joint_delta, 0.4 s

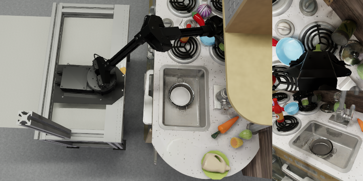R joints 21 40 -21 1 56 -26, 441 175 125, 22 8 -97, 73 -67 11, 33. Camera 142 -277 1019, -2 27 -96, 100 8 0

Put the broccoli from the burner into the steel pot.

R486420611506415487493
